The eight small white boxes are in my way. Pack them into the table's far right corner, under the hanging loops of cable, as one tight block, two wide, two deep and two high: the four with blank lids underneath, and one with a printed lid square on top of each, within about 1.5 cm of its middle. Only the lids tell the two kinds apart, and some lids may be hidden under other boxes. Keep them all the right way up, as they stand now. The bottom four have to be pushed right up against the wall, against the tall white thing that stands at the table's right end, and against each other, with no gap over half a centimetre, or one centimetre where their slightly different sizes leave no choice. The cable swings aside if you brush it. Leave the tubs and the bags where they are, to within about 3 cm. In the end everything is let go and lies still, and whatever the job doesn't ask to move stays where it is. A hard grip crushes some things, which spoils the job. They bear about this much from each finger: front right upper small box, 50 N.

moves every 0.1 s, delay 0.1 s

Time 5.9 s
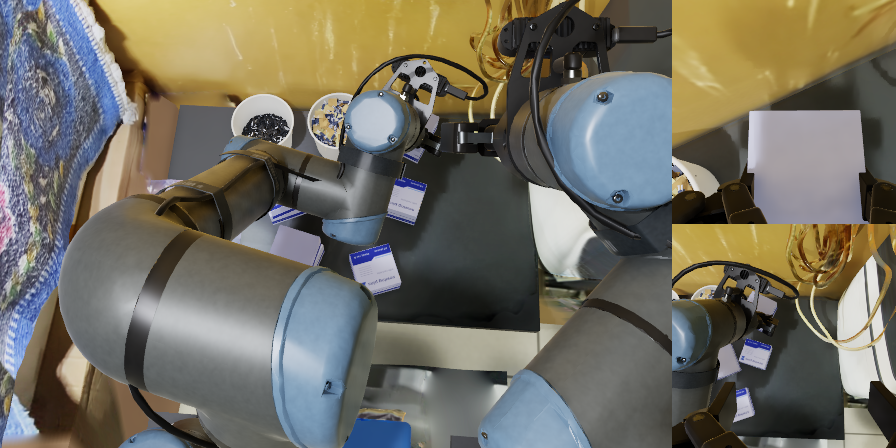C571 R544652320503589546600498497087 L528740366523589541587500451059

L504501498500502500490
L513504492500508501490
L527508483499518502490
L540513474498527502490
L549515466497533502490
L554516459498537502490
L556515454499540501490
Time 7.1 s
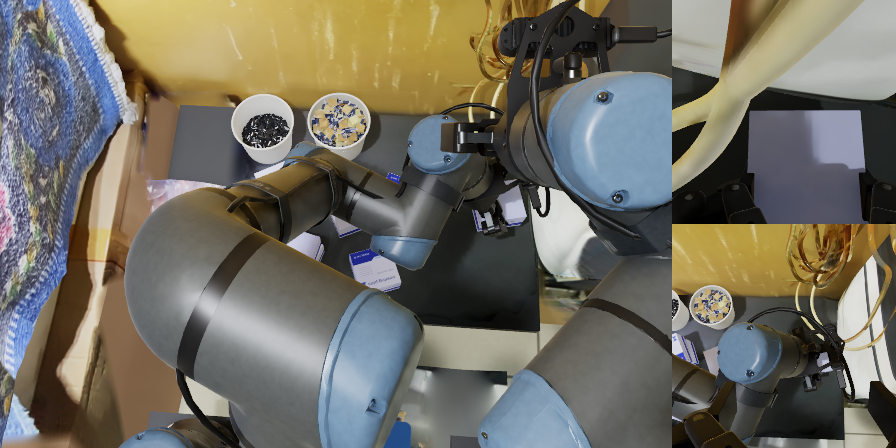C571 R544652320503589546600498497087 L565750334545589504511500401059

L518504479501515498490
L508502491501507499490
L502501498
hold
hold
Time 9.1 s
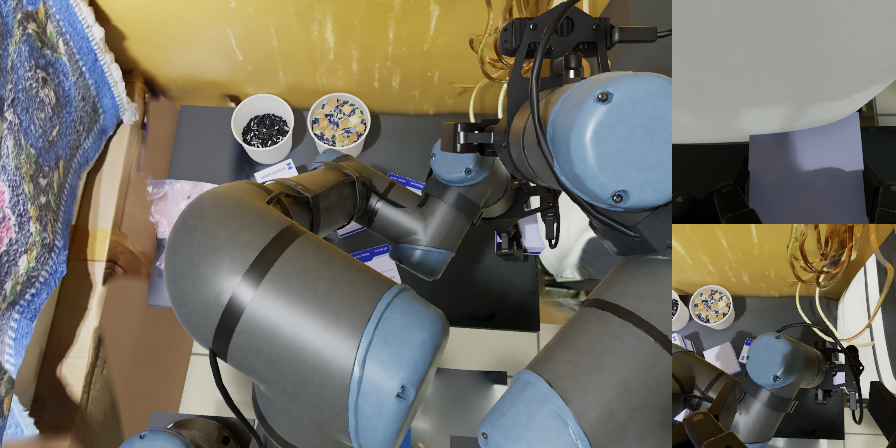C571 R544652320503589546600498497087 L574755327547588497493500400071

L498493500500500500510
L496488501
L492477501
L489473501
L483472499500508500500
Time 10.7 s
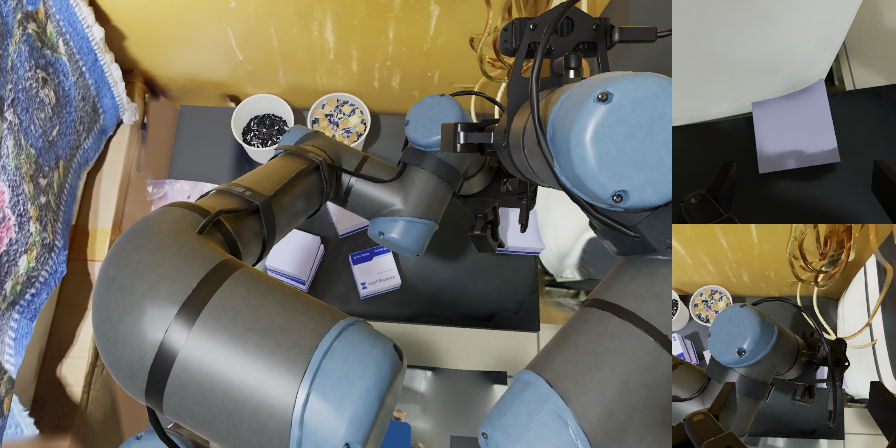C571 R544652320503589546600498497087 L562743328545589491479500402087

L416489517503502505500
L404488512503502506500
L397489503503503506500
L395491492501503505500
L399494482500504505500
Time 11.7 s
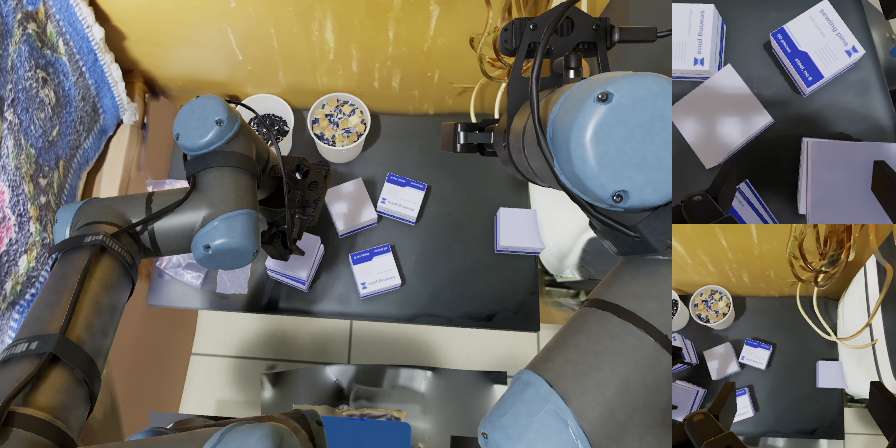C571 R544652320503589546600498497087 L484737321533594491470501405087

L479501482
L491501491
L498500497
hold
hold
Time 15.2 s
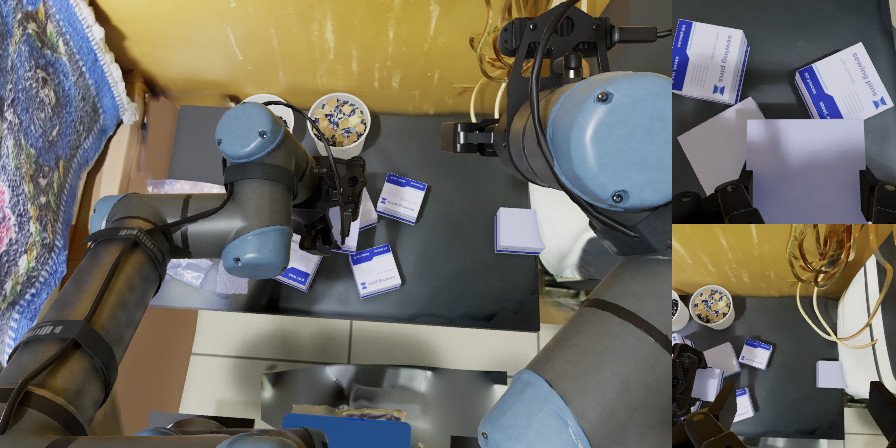C571 R544652320503589546600498497087 L501738325531595495486500401061

L592507518500496500490
L595510510500496499490
L592512501500497499490
L582513494500497498490
L565511491
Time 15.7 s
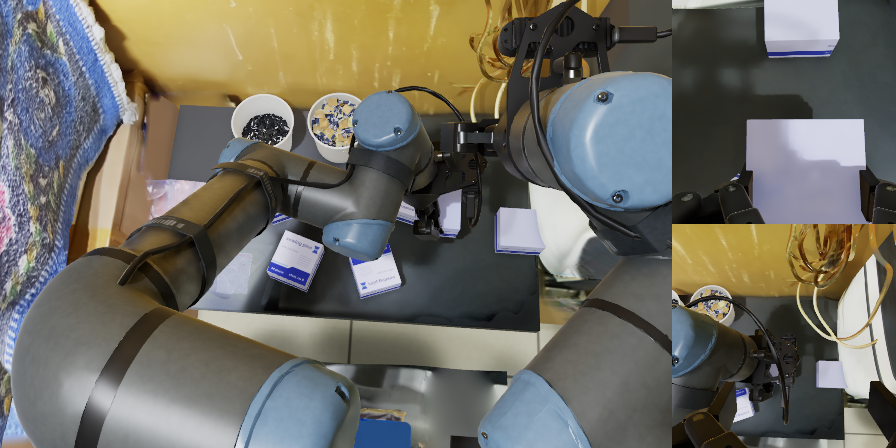C571 R544652320503589546600498497087 L542742330533594498491500400061

L541507492
L518503496
L505501499
hold
hold
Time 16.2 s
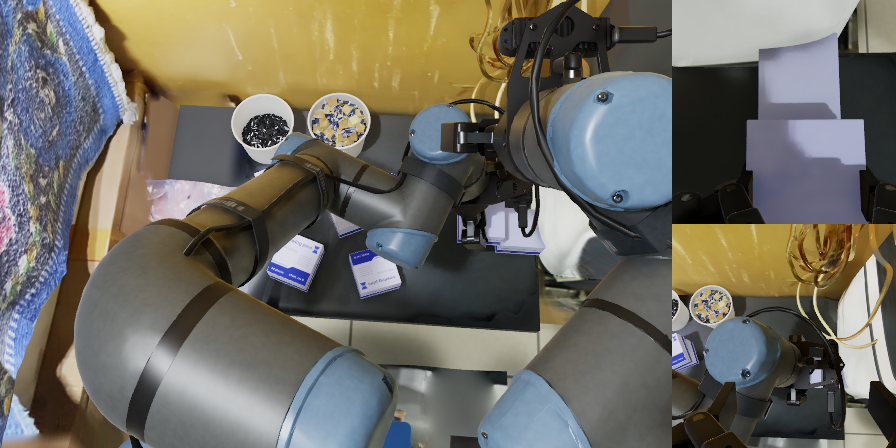C571 R544652320503589546600498497087 L556744328534594498493500400061

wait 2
L501506500
L501512500
L501517499
L501517498
L501517498
L501517499
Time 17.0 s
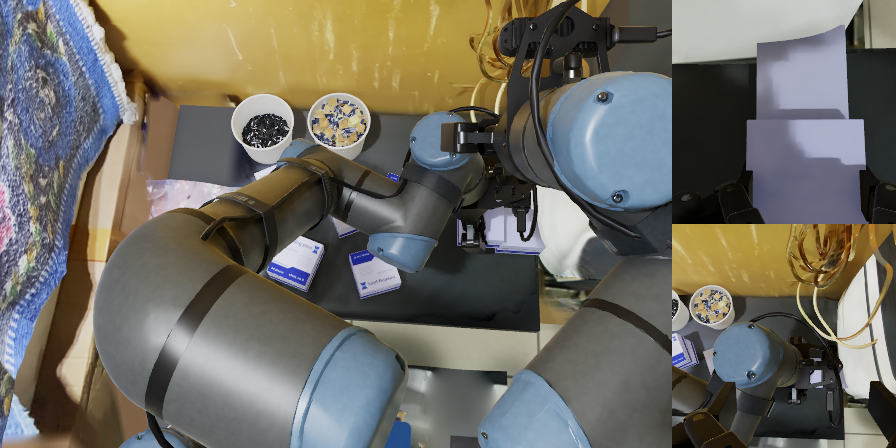C571 R544652320503589546600498497087 L556749328534594498493501400061

L500515498
L500511498
L500508498
L500506499
L500505499
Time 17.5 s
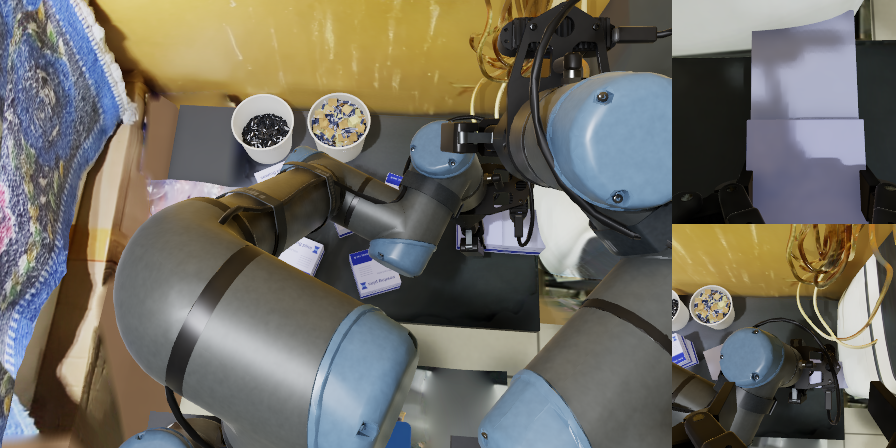C571 R544652320503589546600498497087 L557755328534594498493501400061

L499503499499499500526
L499502499499499500526
L499500499499500499526
L499500499500500500521
L497494499500500500507
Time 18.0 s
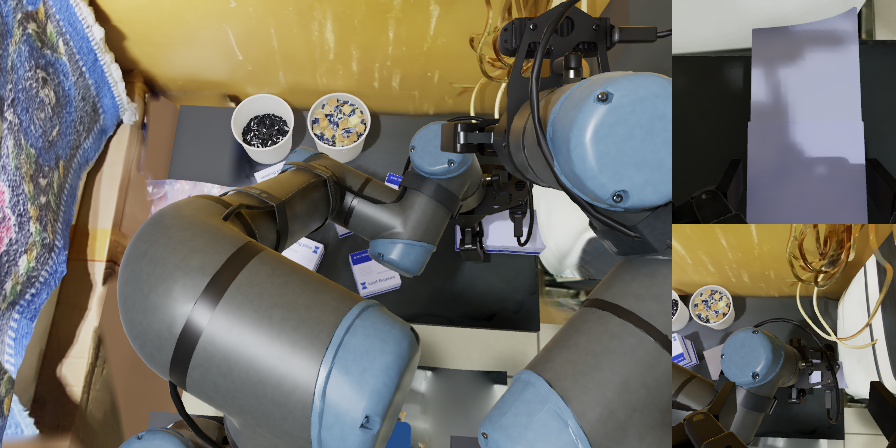C571 R544652320503589546600498497087 L557755328534594497493500400084

L496488499
L492478500
L489474501
L492474501500492500500
L496478500500485500500
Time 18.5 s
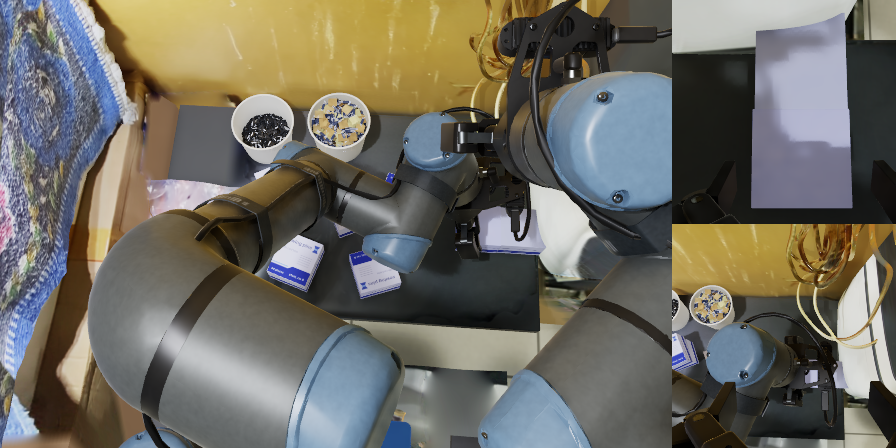C571 R544652320503589546600498497087 L554748328534594498494500400087

L500481500500478500500
L499481501500479499500
L500481501500478499500
L499481500500479500500
L500481500500478500500
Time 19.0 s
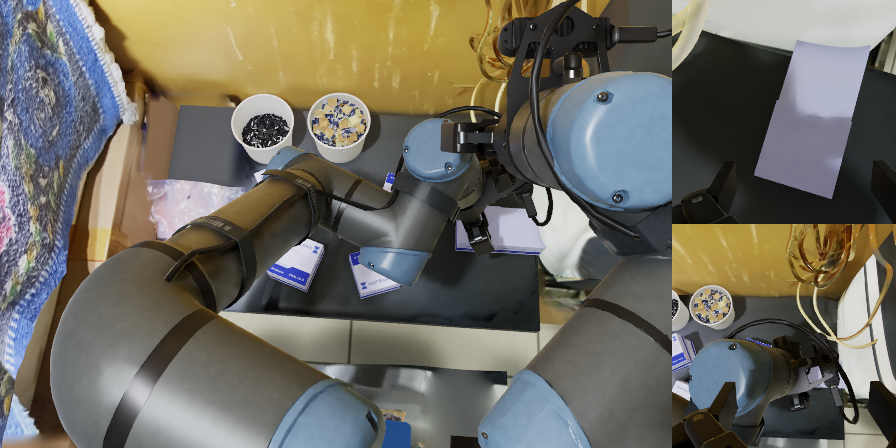C571 R544652320503589546600498497087 L553739328533594508526500403087

L500482500500479500500
L500488500500486499500
L500495500500495500500
hold
hold
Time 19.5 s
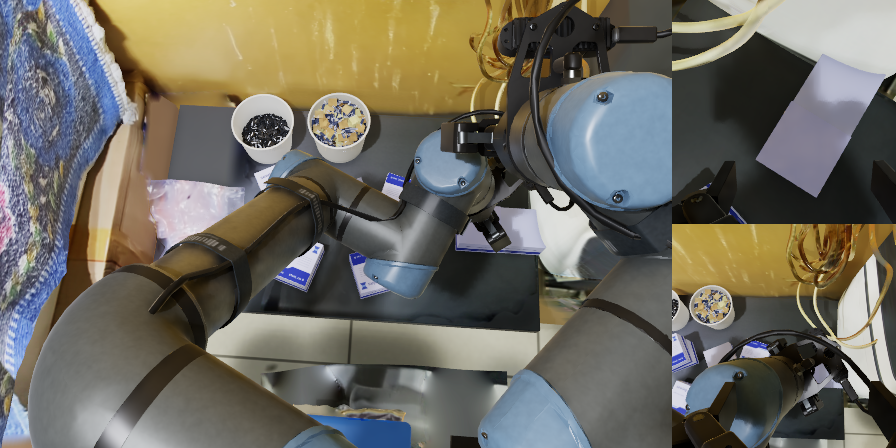C571 R544652320503589546600498497087 L553734328530594515546500411087

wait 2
L497500502500498500500
L487501506500492500500
L473503512501484501500
L457504517501476502500
L445505521501470502500
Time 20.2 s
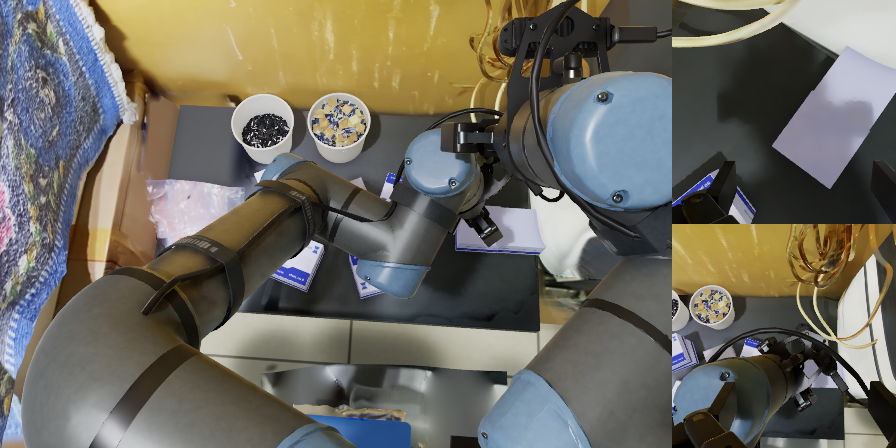C571 R544652320503589546600498497087 L547735331527594519557501418087

L435505522501464501500
L427505520502460501500
L422504516504457500500
L419503512505456500500
L420502507506456499500
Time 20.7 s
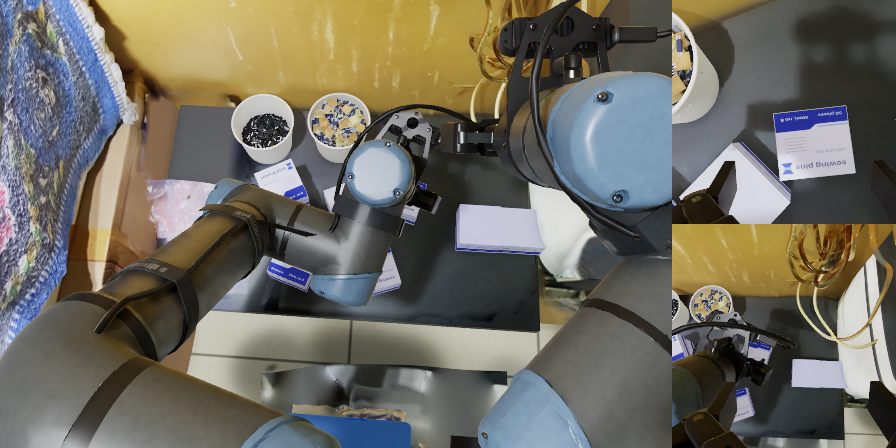C571 R544652320503589546600498497087 L516737340509594534593504464087

L423501503506458499500
L428500498507461498500
L437499496507466499500
L447498494506471499500
L461498494505478499500
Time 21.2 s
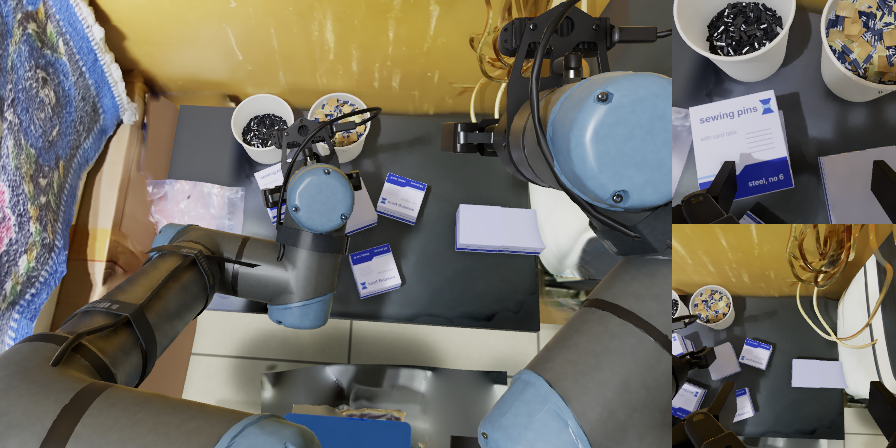C571 R544652320503589546600498497087 L483738341487590542597502525087

L476499495503486499500
L490500497502494500500
L497500499
hold
hold
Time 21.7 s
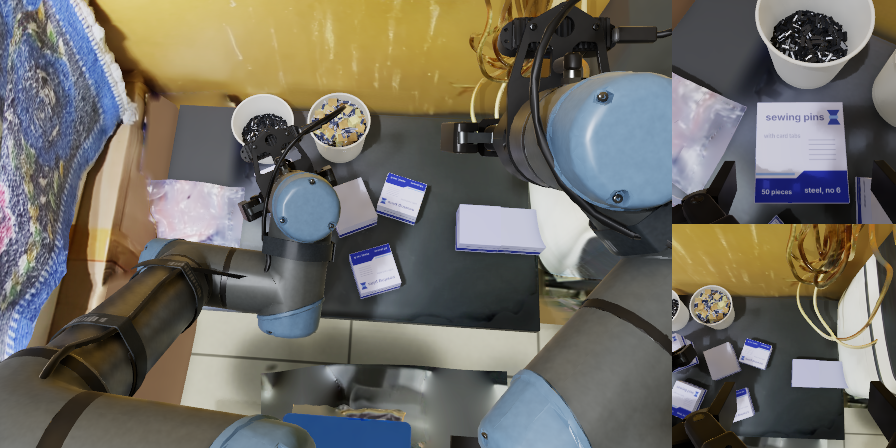C571 R544652320503589546600498497087 L475737340480588543591500541087

hold
L499505501
L498510503
L498512504
L498511504
L498510505
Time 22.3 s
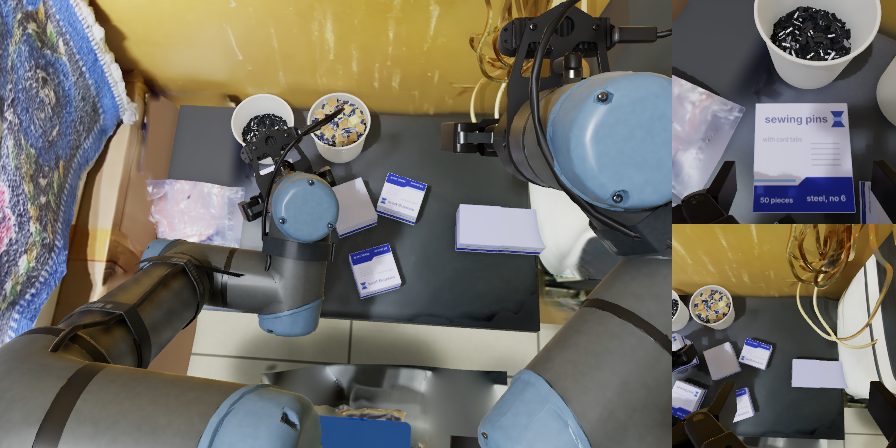C571 R544652320503589546600498497087 L474740341480588543591500541087

L497512506
L497513506
L497512506
L498508504
L499504503500500499460
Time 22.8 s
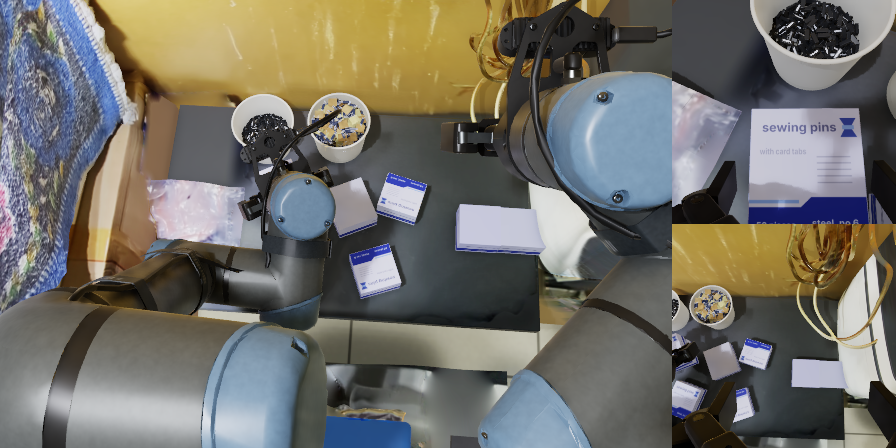C571 R544652320503589546600498497087 L473745343480588543591500541087

L500501502500500499460
L500500501500500500460
L500499501500500500460
L500492501500500500460
L500486501500500500460
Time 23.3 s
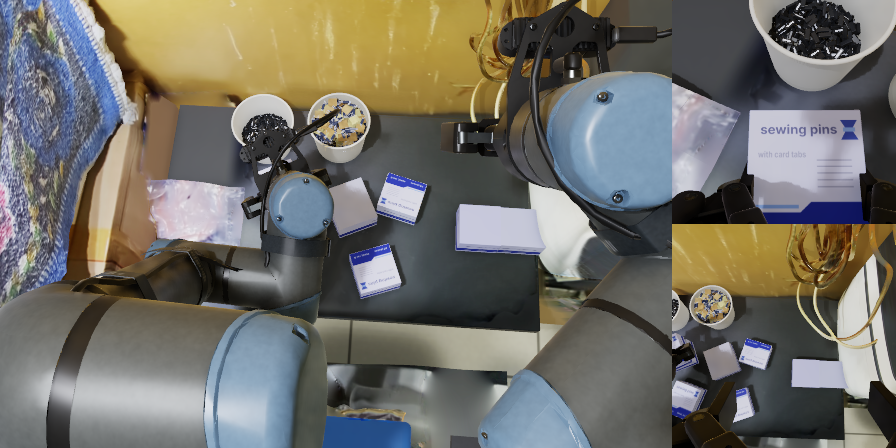C571 R544652320503589546600498497087 L473746344481588543591500541059

L499479491500508500460
L497479481500516500490
L497486483500514500490
L498494493500506500490
hold
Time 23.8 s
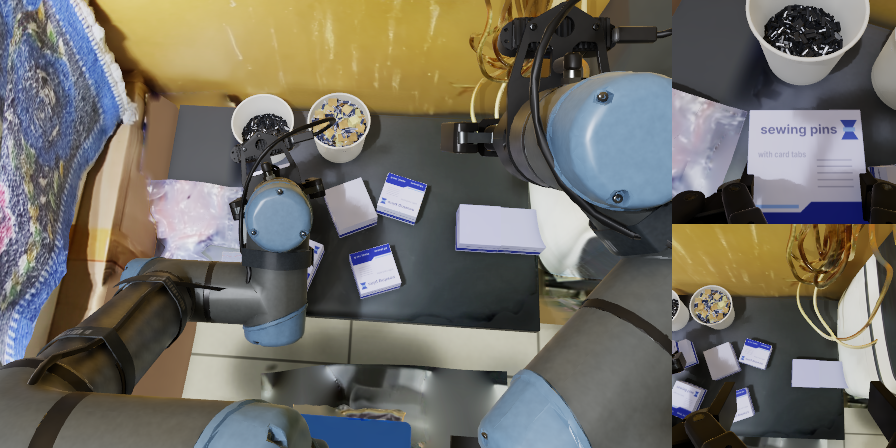C571 R544652320503589546600498497087 L472739339487588545596500528059

hold
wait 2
L503500501500501501490
L510501504499505501490
L521502507498512501490
L532503509496519500490
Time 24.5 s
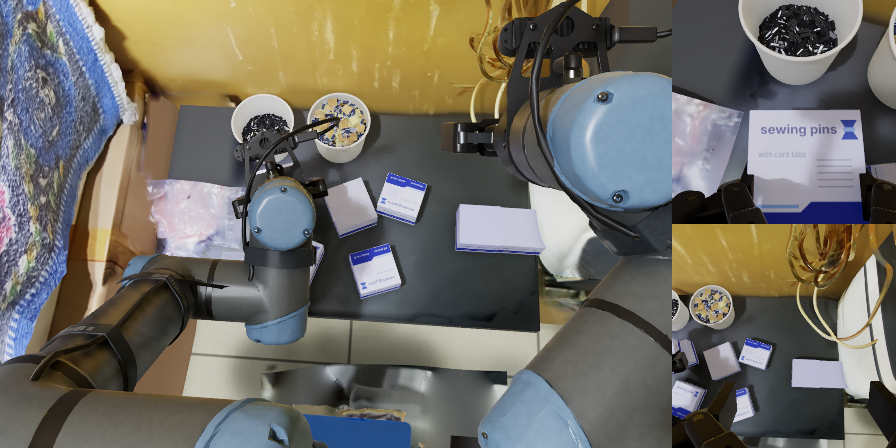C571 R544652320503589546600498497087 L474739340488589545597501524059

L543504510495525501490
L553505510495530501490
L562505509495534501490
L569505507495537501490
L574504504496540500490
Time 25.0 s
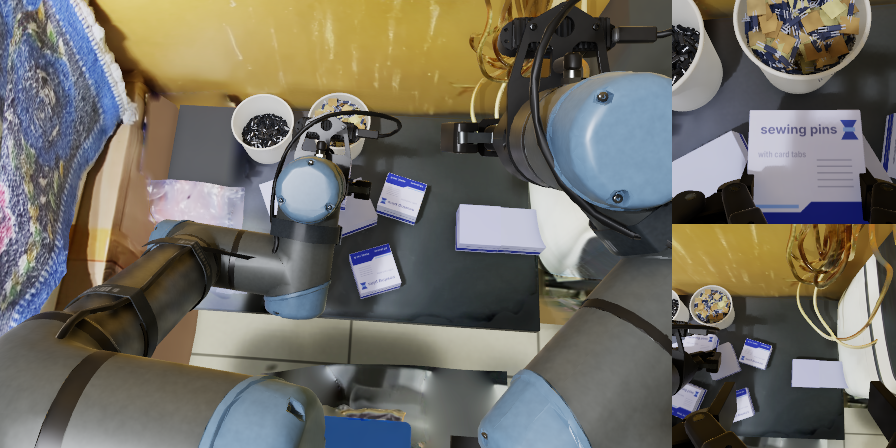C571 R544652320503589546600498497087 L496740344506592539598502481059

L578504499497542500490
L580503494497543499490
L581503489498543499490
L579502485499543497490
L577501481500541496490
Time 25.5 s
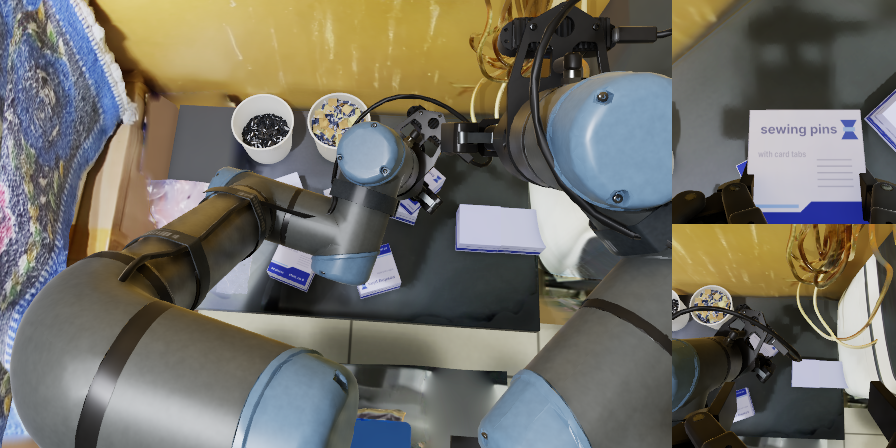C571 R544652320503589546600498497087 L532742342528593524565500424059

L573500479501539496490
L567500476502536496490
L560499476502532495490
L551499477501527495490
L541499480501522496490
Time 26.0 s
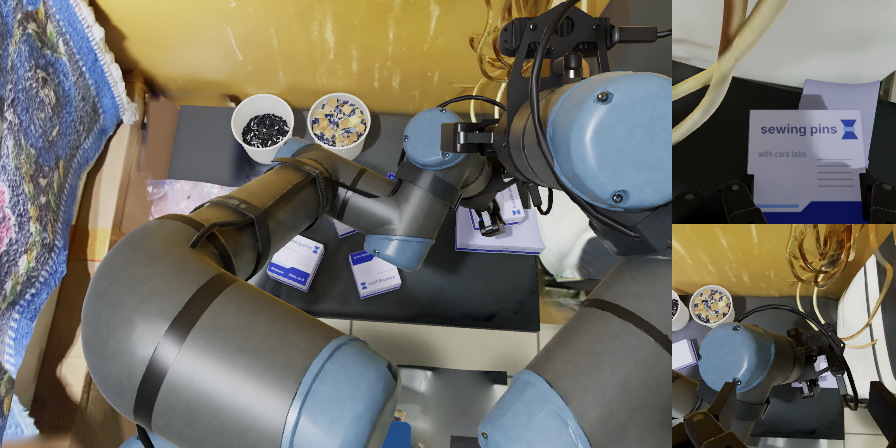C571 R544652320503589546600498497087 L563741332543590505513499401059

L530500484501517497490
L519500490501510498490
L508500496500504499490
L502501498
hold
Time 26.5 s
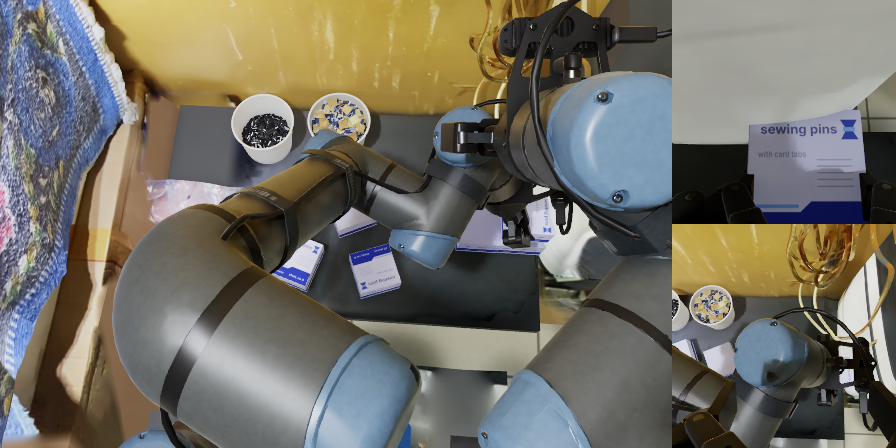C571 R544652320503589546600498497087 L573741327546588497493500400059

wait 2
L502506500
L504511500
L503512499
L502508500
L500505500
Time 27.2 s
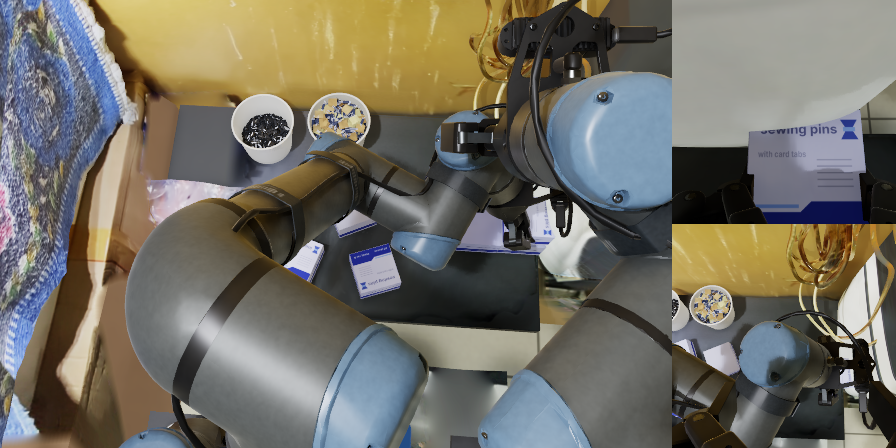C571 R544652320503589546600498497087 L574744327547588497493500400059

L500504499
L500502499500500500529
L500502499500500500529
L499501499500500500529
L499500499500500500522
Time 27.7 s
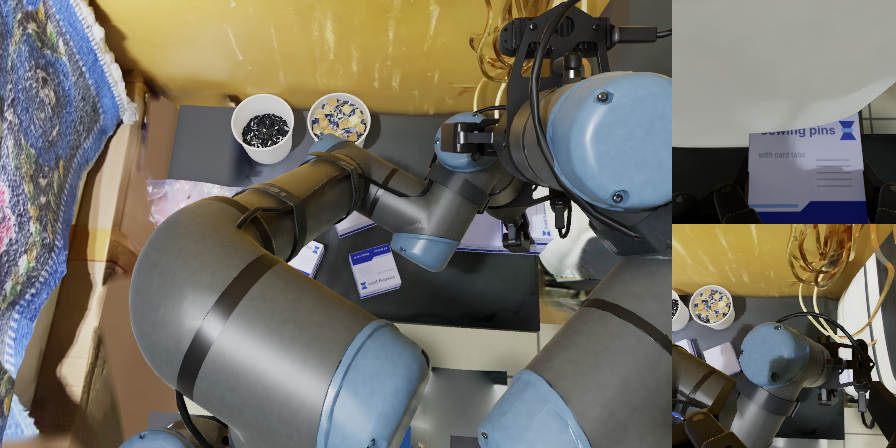C571 R544652320503589546600498497087 L574745327547588497493500400071

L497495499500500500510
L496488500
L492479501
L490473501
L483473503500508500500
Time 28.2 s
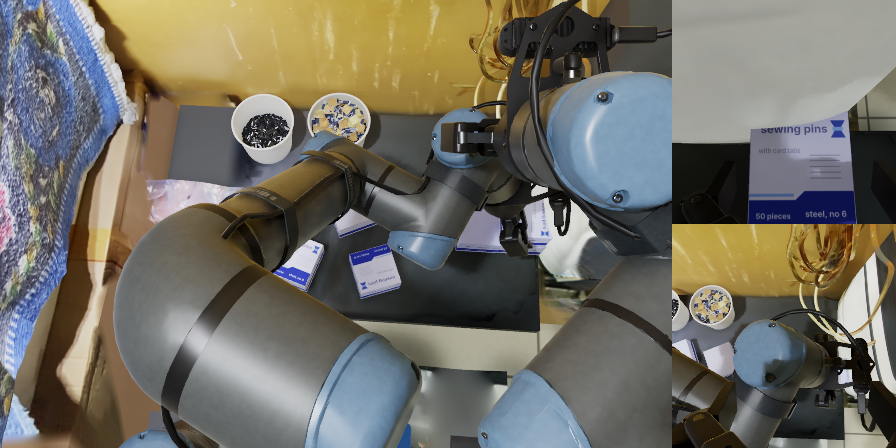C571 R544652320503589546600498497087 L572740327547588497493500400087

L479477505500516500500
L484486506500514500500
L494493503500506500500
hold
hold
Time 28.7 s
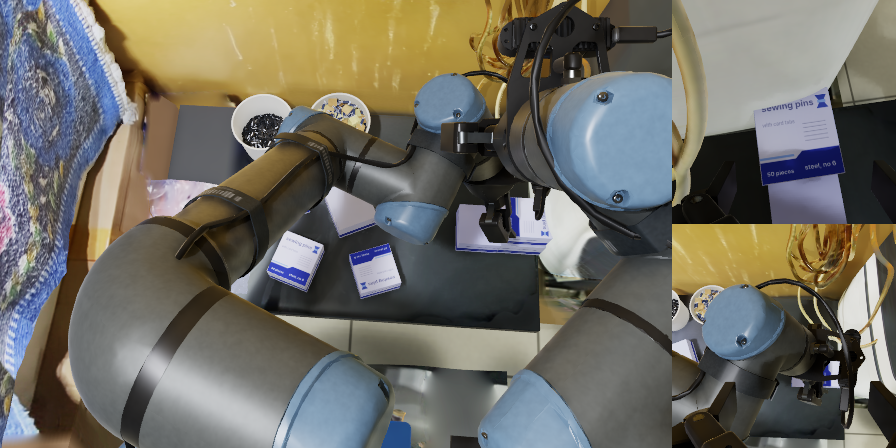C571 R544652320503589546600498497087 L566733328546588490479500402087

hold
L491503506501501501500
L465513519502502503500
L432525532503505506500
L406534536503507508500
L400534530502508509500
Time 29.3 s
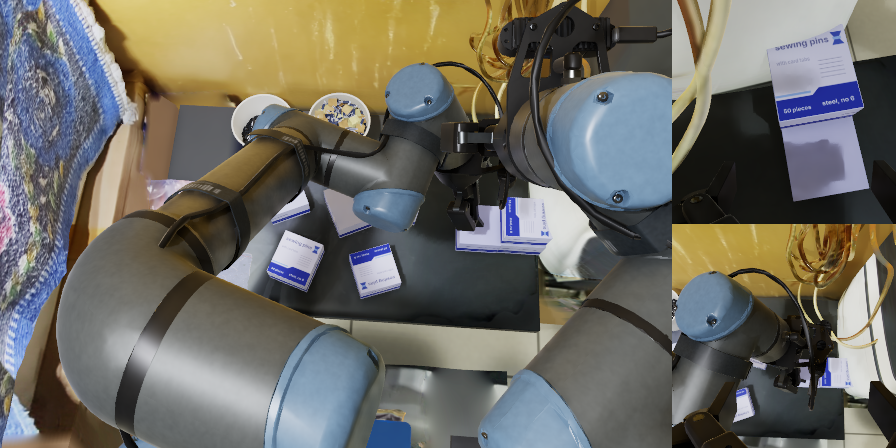C571 R544652320503589546600498497087 L551739336541591491476501403087

L410529520501507508500
L438519510500505505500
L471509504500503502500
L493503501
hold
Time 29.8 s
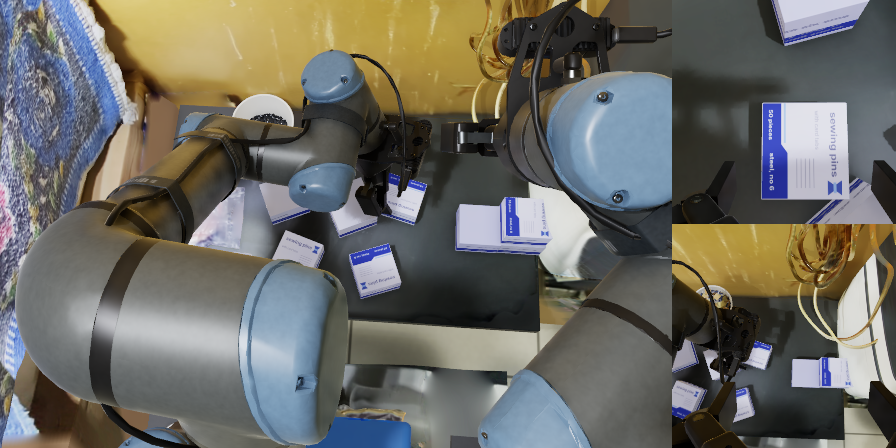C571 R544652320503589546600498497087 L522748343532594489467500405087

hold
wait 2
L502505498500500500488
L505510496500500500488
L504510496500500500489
L503509497
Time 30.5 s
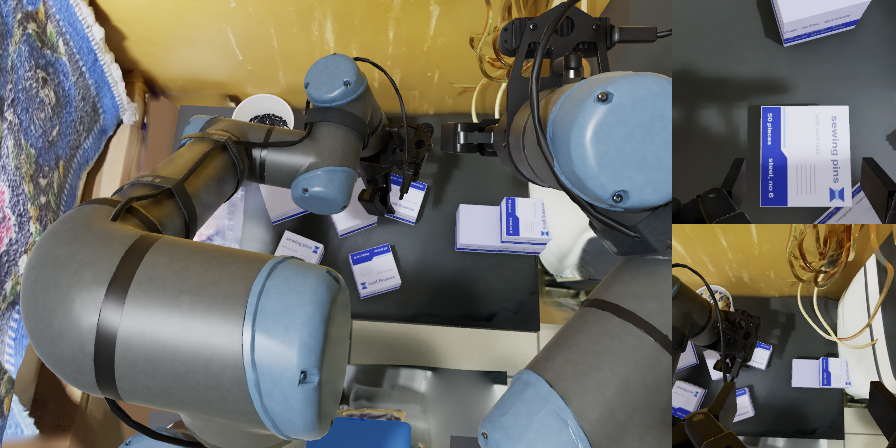C571 R544652320503589546600498497087 L523750343532594489467500406076

L502508498
L503511497
L504511497
L504512497
L504512497
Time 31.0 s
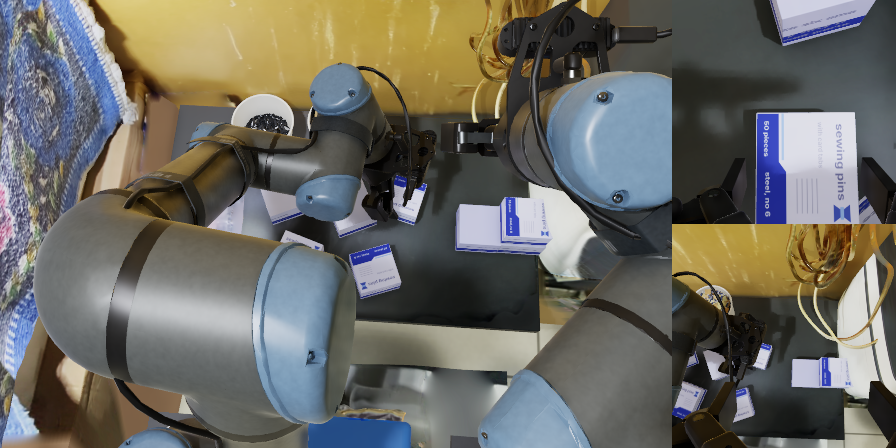C571 R544652320503589546600498497087 L524754342532594489467501406076

L503509498499500500460
L502505498499500500460
L500501499499500500460
L500500499500500500460
L500493499500500500460
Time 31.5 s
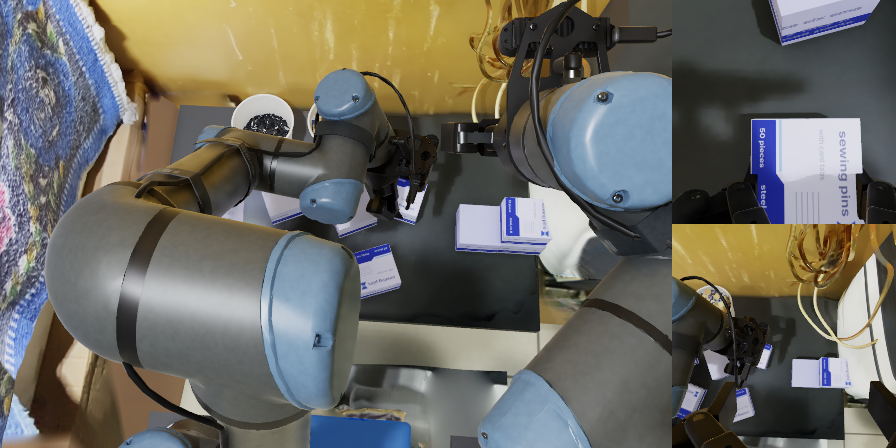C571 R544652320503589546600498497087 L525757342532594489467500406055

L500486499500500500460
L500475500500492500460
L501468501500484500490
L501463500500479500490
L501463500500479500490
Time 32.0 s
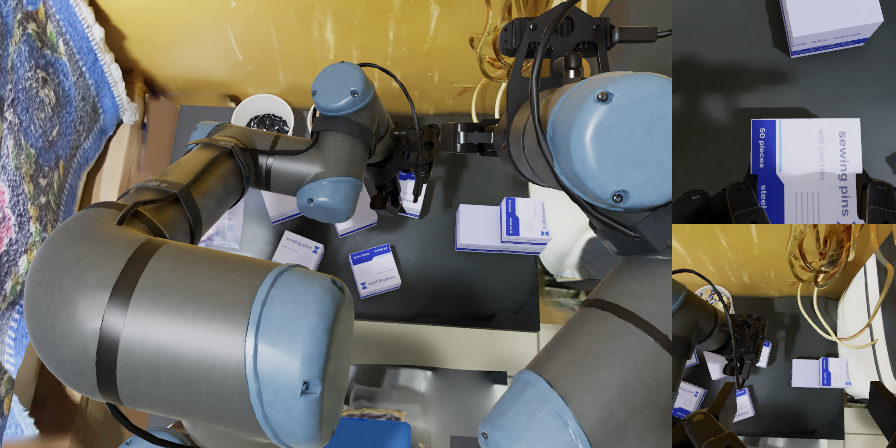C571 R544652320503589546600498497087 L525748342533594492479500402055

L500477499500487500490
L500490499500494500490
hold
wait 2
L518501494
L559501477
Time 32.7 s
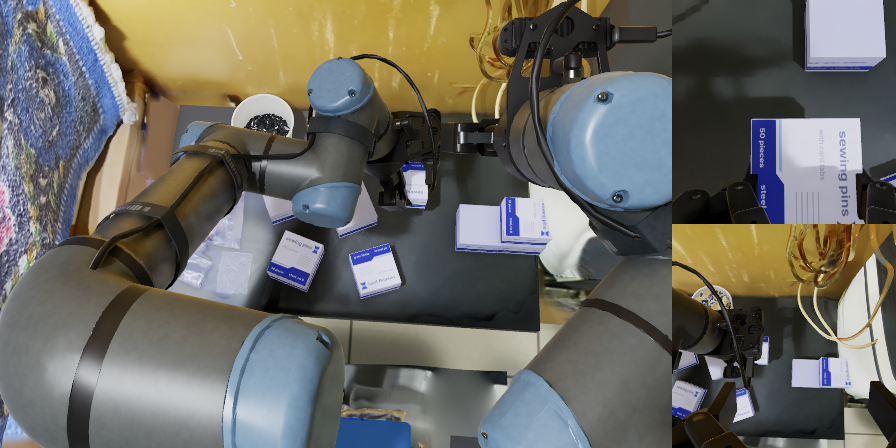C571 R544652320503589546600498497087 L526740341534594498493500400055

L596503458
L591502456
L549502474
L513500493
hold
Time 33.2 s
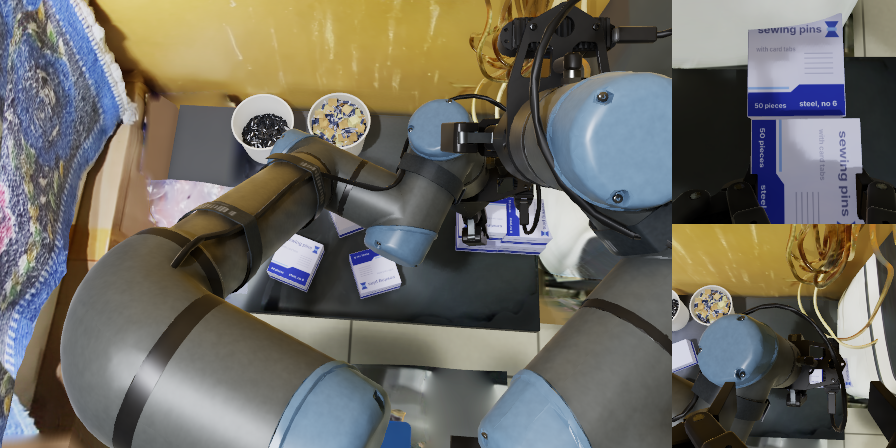C571 R544652320503589546600498497087 L555741328534594498493500400055

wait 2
L502505501
L504510501
L504511501
L502509500
L501505500
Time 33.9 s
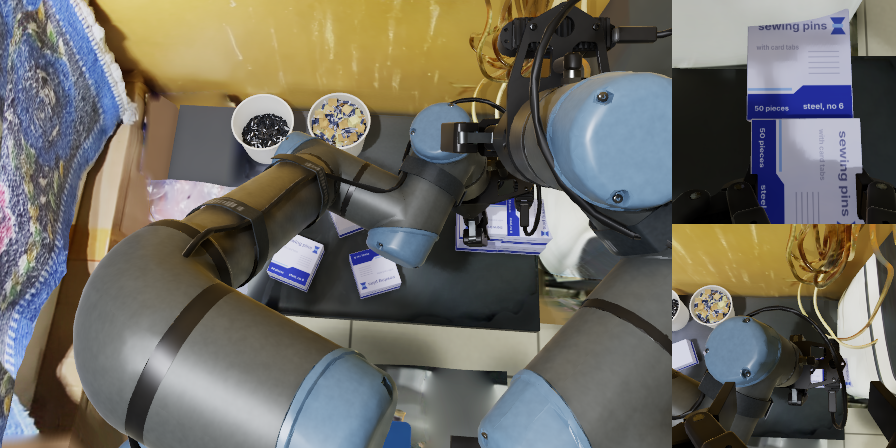C571 R544652320503589546600498497087 L556744328534594498493500400055

L500504499
L500502499500500500533
L500502499500500500533
L500501499500500500533
L500500499500500500526
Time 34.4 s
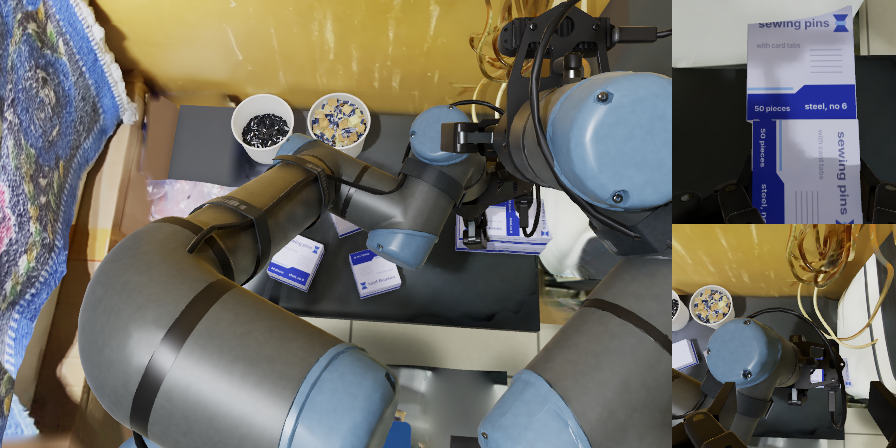C571 R544652320503589546600498497087 L556745328534594498493500400068

L498494499500500500513
L496488500
L492479501
L489473502
L490472492500508500475
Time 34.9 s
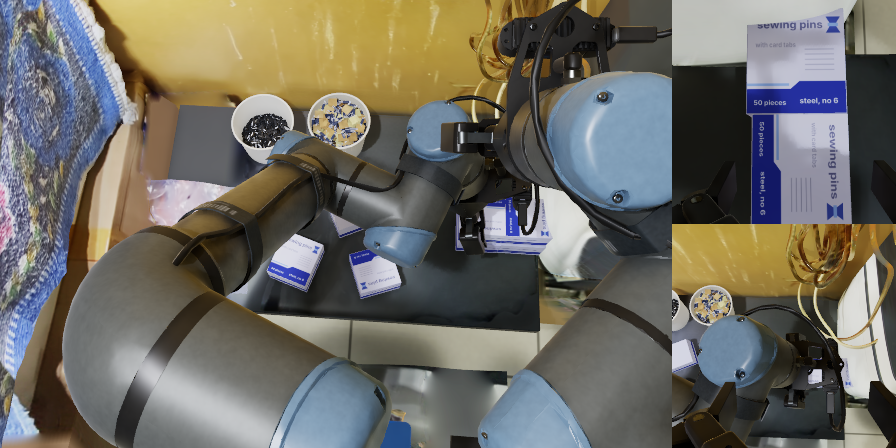C571 R544652320503589546600498497087 L554741328534594497493500400087

L493475482500516500475
L497485484500514499475
L500492494501506499492
hold
hold
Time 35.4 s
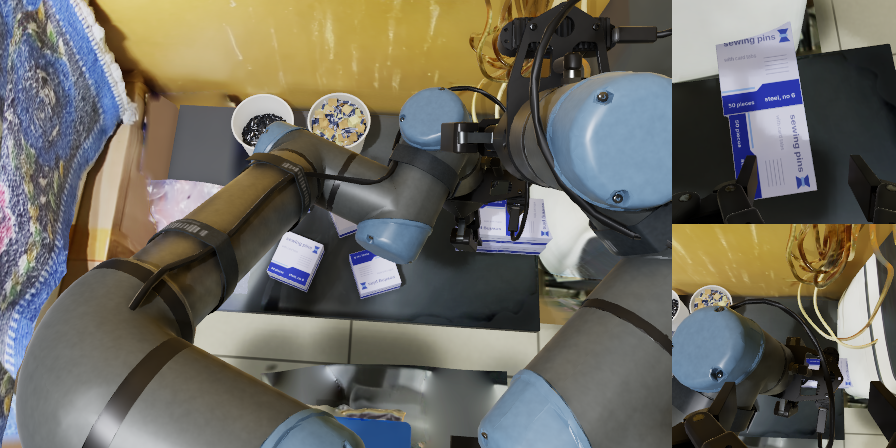C571 R544652320503589546600498497087 L552733323533594493480500402062

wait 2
L500500499501502501500
L501503498504507502500
L503507496509514504500
L505509495514521505500
L506512492517526508500
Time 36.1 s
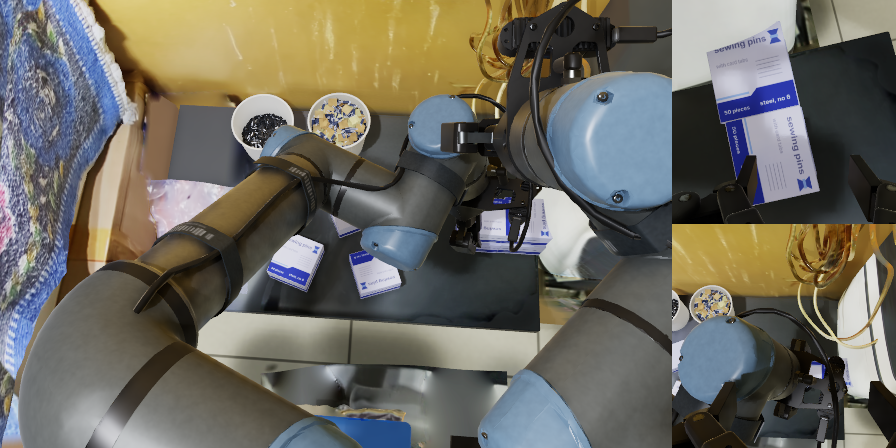C571 R544652320503589546600498497087 L552734322530595497469506405062

L507512492520531510500
L508511491522534511500
L509508491523536512500
L510505490523537514500
L511502490523536515500
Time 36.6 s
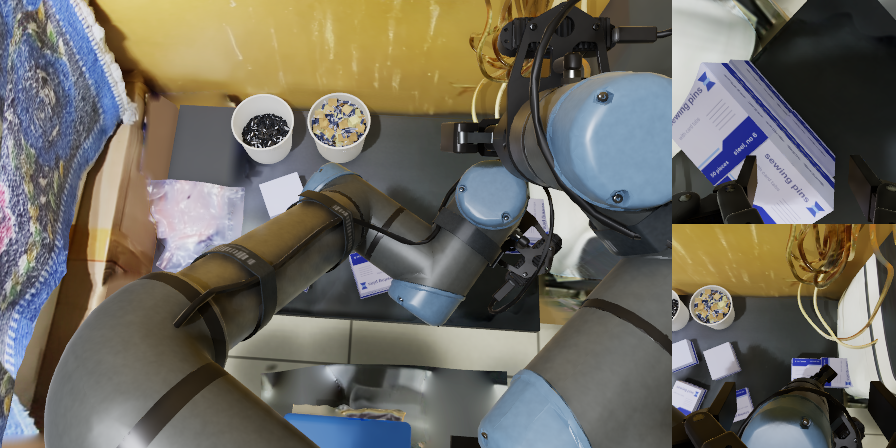C571 R544652320503589546600498497087 L556738319518597517425524439062

L510499490522534515500
L509496490520531514500
L508495491517527513500
L507495491514522511500
L505496493511516509500
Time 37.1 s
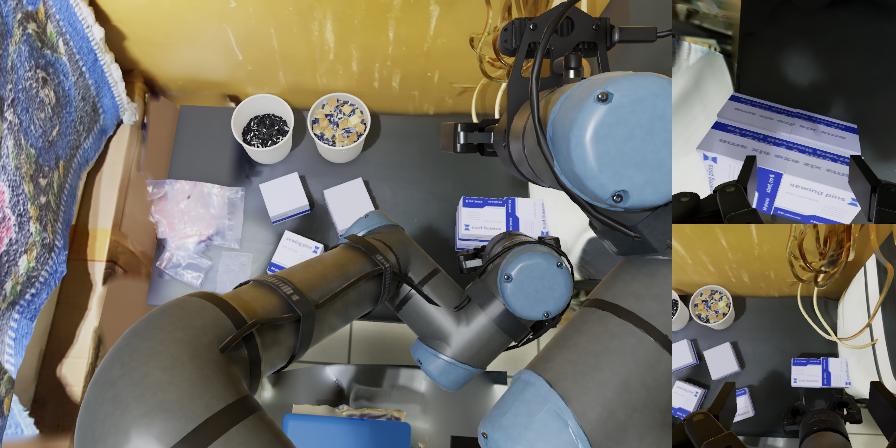C571 R544652320503589546600498497087 L560736314511591541402517490062

L503497495507510506500
L501499498503504503500
hold
hold
hold
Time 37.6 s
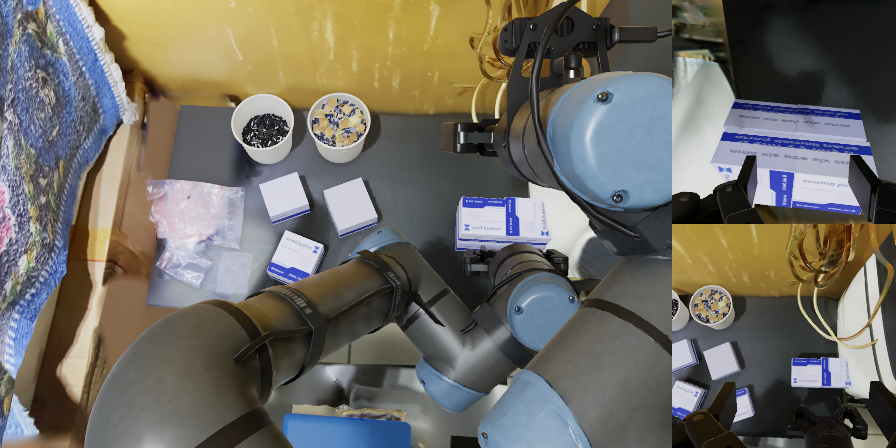C571 R544652320503589546600498497087 L561735313511588547401510503062

hold
L500507501
L501513501
L501517502
L500517502
L500517502
L500517502
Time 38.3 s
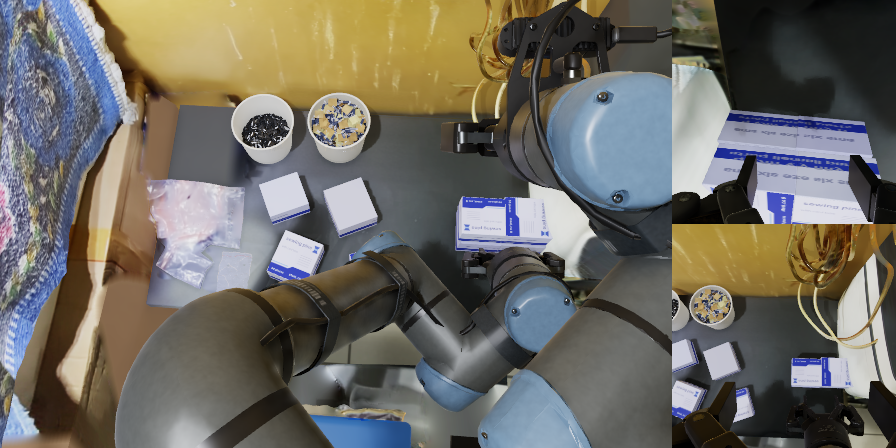C571 R544652320503589546600498497087 L562741313510588547401510503062

L500512502
L500512502
L500513502
L501517502
L500517502
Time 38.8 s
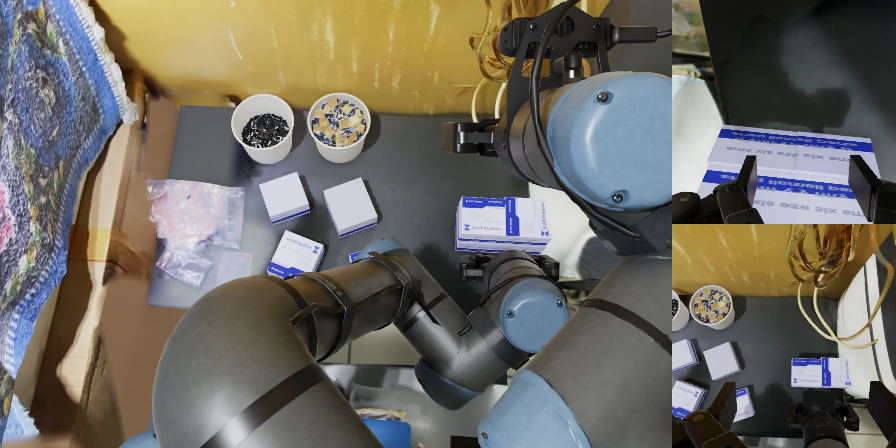C571 R544652320503589546600498497087 L562747314510588547401510503062

L500517503
L500517503
L500513502
L501507507
L501501513
